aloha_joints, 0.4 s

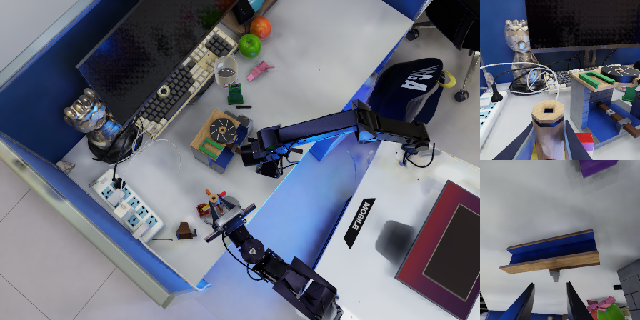R joints 40 140 124 -85 25 -63, 381 -86 46, 10 -43 -90, 96 26 -2, 29. L joints -10 107 30 80 15 2, 436 190 152, 91 -40 3, -40 -91 -2, 26. Camera 269 337 1332, 14 -23 -96, -86 -50 0
[-0.177, 1.875, 0.524, 1.403, 0.260, 0.031, 0.29, 0.694, 2.451, 2.173, -1.478, 0.433, -1.105, 0.33]

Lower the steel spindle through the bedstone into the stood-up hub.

[-0.177, 1.875, 0.524, 1.403, 0.260, 0.031, 0.14, 0.672, 2.427, 2.058, -1.361, 0.441, -1.126, 0.34]
